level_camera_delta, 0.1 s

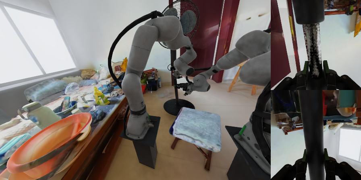R 440 465 1015, -56 10 82, -83 1 -56, 37. L 427 225 1028, 3 2 100, -100 1 3, 36. Camera 883, -8 39 92, 98 20 0

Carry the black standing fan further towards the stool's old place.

R443442533508473508463 L428441503510470500464
